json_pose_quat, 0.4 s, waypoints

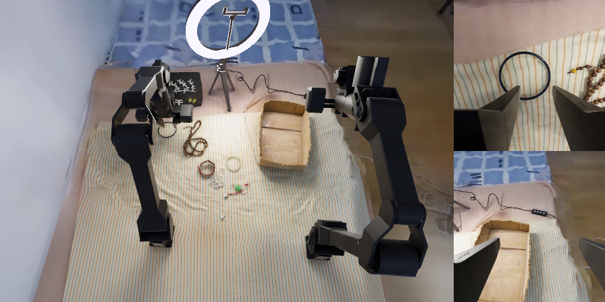R 353 -230 269, 73 -1 -69, 0 -100 2, 86. L 377 273 41, 1 -1 -100, 5 -100 1, 35. Camera -138 40 831, 47 2 -88, 7 -100 2
{"right": {"position": [0.353, -0.230, 0.269], "rotation": [0.010, 0.918, 0.007, 0.395], "gripper": 0.086}, "left": {"position": [0.377, 0.273, 0.041], "rotation": [0.004, 1.000, 0.026, 0.005], "gripper": 0.035}}

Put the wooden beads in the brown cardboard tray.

{"right": {"position": [0.353, -0.230, 0.270], "rotation": [0.010, 0.918, 0.006, 0.396]}, "left": {"position": [0.350, 0.219, 0.043], "rotation": [-0.003, 0.969, -0.246, 0.003]}}
